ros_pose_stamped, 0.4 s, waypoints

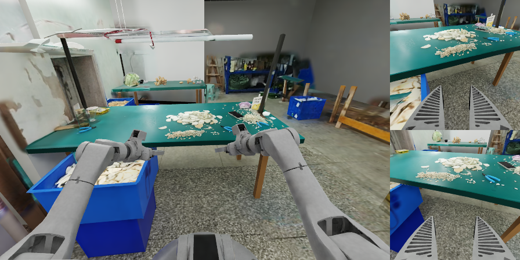R 479 -126 66, 78 28 -56, 34 -94 -1, 91. L 478 239 58, 80 -29 -53, -35 -94 -1, 61. Base. Camera -241 22 520, 90 1 -43, 0 -100 -3
right_pose: {position: {x: 0.4794, y: -0.1260, z: 0.0655}, orientation: {x: -0.871, y: -0.150, z: -0.460, w: 0.084}}
right_gripper: {position: 0.0913}
left_pose: {position: {x: 0.4776, y: 0.2392, z: 0.0582}, orientation: {x: 0.859, y: -0.157, z: 0.480, w: 0.081}}
left_gripper: {position: 0.0611}
base: {forward: 0.0000, left: 0.0000, turn_left: 0.000}

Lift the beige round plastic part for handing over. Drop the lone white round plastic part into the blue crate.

right_pose: {position: {x: 0.4558, y: -0.0628, z: 0.0611}, orientation: {x: -0.868, y: -0.261, z: -0.406, w: 0.118}}
right_gripper: {position: 0.0919}
left_pose: {position: {x: 0.4416, y: 0.2550, z: 0.0531}, orientation: {x: 0.832, y: -0.348, z: 0.397, w: 0.167}}
left_gripper: {position: 0.0625}
